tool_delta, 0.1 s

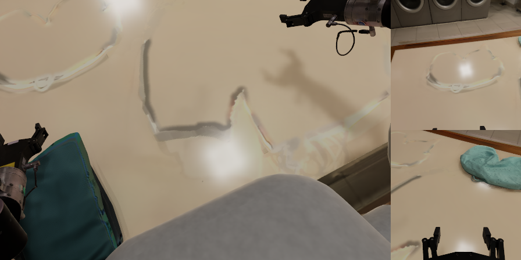R 228 687 521, -63 60 49, 63 2 78, 71. L -355 687 214, -26 59 76, 95 2 31, 71. Camera 908, 0 95 31, 100 0 0

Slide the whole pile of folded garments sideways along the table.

L498495497495498505500
